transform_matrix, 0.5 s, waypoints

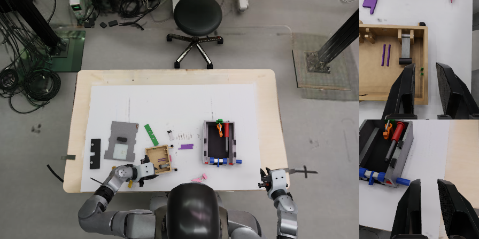R 169 -287 169, 80 14 -58, 17 -98 0, 16. L 175 124 55, 11 -72 -68, -98 -18 3, 21. Camera 65 38 1115, 31 -1 -95, -1 -100 1
right matrix: 0.570 0.174 0.803 0.169 0.102 -0.985 0.141 -0.287 0.815 0.001 -0.579 0.169; gripper: 0.016
left matrix: 0.144 -0.984 0.106 0.175 -0.668 -0.175 -0.723 0.124 0.730 0.033 -0.683 0.055; gripper: 0.021

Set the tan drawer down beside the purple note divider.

right matrix: 0.570 0.173 0.803 0.169 0.102 -0.985 0.140 -0.288 0.815 0.002 -0.579 0.168; gripper: 0.017
left matrix: 0.127 -0.987 0.103 0.180 -0.666 -0.162 -0.728 0.093 0.735 0.023 -0.678 0.026; gripper: 0.022
